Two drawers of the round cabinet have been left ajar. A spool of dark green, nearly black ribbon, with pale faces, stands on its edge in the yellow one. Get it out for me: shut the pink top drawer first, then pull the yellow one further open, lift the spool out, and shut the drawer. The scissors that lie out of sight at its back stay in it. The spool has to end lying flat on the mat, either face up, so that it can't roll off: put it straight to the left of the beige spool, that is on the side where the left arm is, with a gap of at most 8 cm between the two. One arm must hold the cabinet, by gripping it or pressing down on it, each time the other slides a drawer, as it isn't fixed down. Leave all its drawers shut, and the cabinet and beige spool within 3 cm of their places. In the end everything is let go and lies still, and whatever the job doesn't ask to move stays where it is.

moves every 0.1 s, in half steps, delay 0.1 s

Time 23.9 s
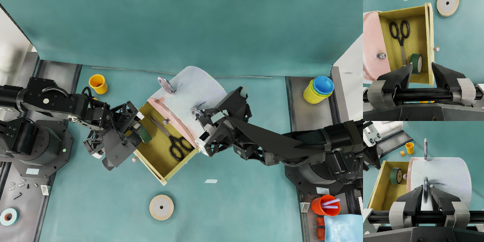C568 R510651314440554559570500571009 L464662302529596497428520434040

R504512502 L498520528491500515500
R504512502 L498520534493498514500
R504512502 L500518530495496512500
R504512502 L505514520496498506500
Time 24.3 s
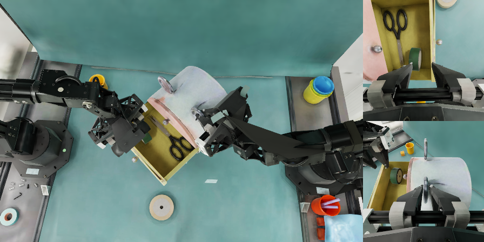C568 R510651314440554559570500571009 L463666308520598494427511433040

R504512502 L507514512
R504512502 L509512509
R504512502 L509514509
R504512502 L509514509
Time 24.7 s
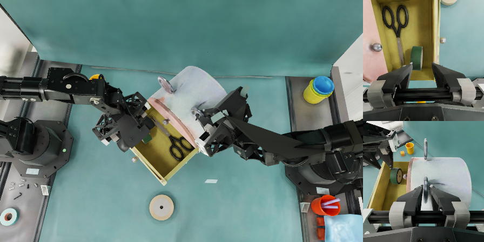C568 R510651314440554559570500571009 L464669310519598493427509432040

R504512502 L507514510498500502500
R504512502 L504514508
R504512502 L502508506
R504512502
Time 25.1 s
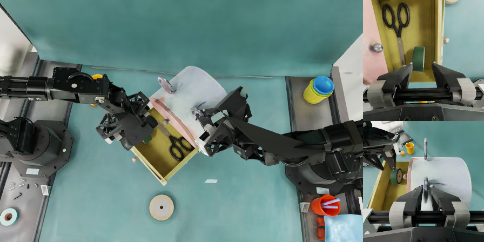C568 R510651314440554559570500571009 L465671311518598492427508432040

R504512502
R504512502
R504512502
R504512502
R504512502
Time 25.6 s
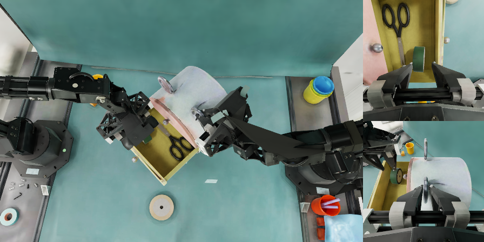C568 R510651314440554559570500571009 L465671311518598492427507432040

R504512502
R504512502
R504512502
R504512502 L502504504
R504512502 L504512508502502498500
R504512502 L507524514
R504512502 L507534516502502498500
R504512502 L501532512
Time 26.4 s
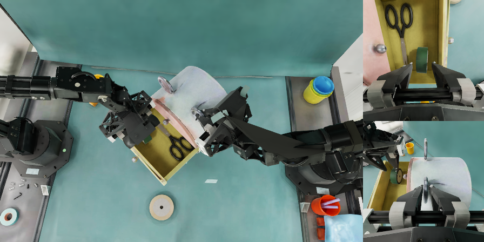C568 R510651314440554559570500571009 L467673313520598492426510433040

R504512502 L496530504
R504512502 L494532500
R504512502 L492532498
R504512502 L492530498
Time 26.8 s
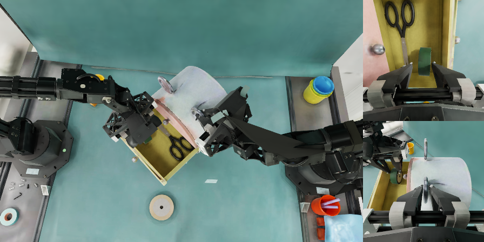C568 R510651314440554559570500571009 L468677314520598493426511433040

R504512502 L492524498
R504512502 L492522498
R504512502 L492522498
R504512502 L492524498
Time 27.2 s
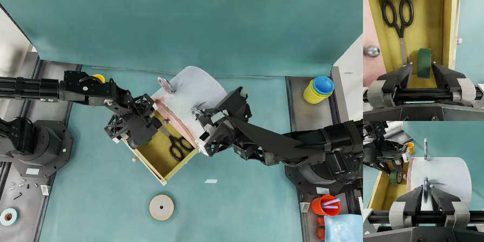C568 R510651314440554559570500571009 L468680314520598493426511433040

R504512502 L492522498
R504512502 L492516498
R504512502 L492512498
R504512502 L492510498
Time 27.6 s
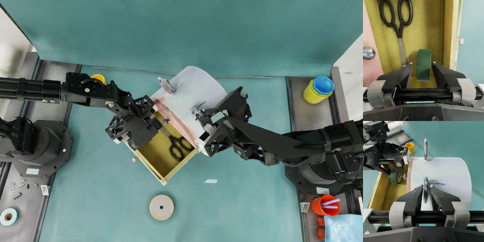C568 R510651314440554559570500571009 L468682314520598493426511433040

R504512502 L492508498
R504512502 L494506498
R504512502 L498502498
R504512502 L498502498
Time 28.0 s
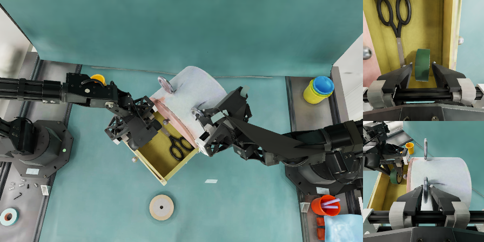C568 R510651314440554559570500571009 L467683314520598493426510433040

R504512502 L498502498
R504512502 L498502498
R504512502 L498502498
R504512502 L498502498
R504512502 L498502498
R504512502
R504512502 L498500498500500502460
R504512502 L498502498500500502460
R504512502 L500500500500500500473
R504512502 L500500500500500500473
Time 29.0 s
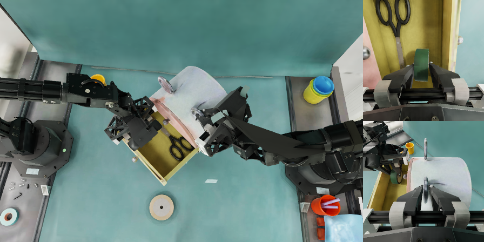C568 R510651314440554559570500571009 L467683314519598493426509433028

R504512502 L500500500500500500473
R504512502
R504512502
R504512502 L500482498502500498490
R504512502 L500464498504502498490
R504512502 L498432498508502494490
R504512502 L506398498509502487490
R504512502 L506380496511502483490
R504512502 L506378494511502483490
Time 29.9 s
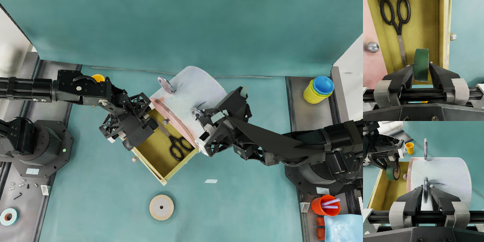C568 R510651314440554559570500571009 L465674314519598496425512434028

R504512502 L500400470515502481490
R504512502 L497422448519502477490
R504512502 L496444442519506477490
R504512502 L492466434519506477490
